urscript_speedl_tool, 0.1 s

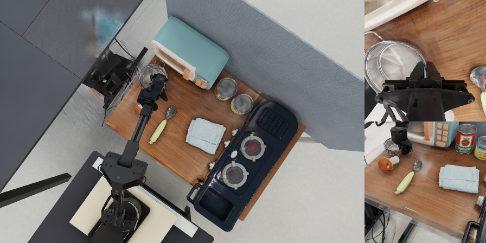R -80 899 164, -5 99 9, 52 10 -85, 9. Camera 920, 0 100 6, 100 0 0

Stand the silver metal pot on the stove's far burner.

speedl(in_tool([-0.006, -0.012, -0.067, 0.01, -0.07, 0.09]), a=5)
rq_move(255)
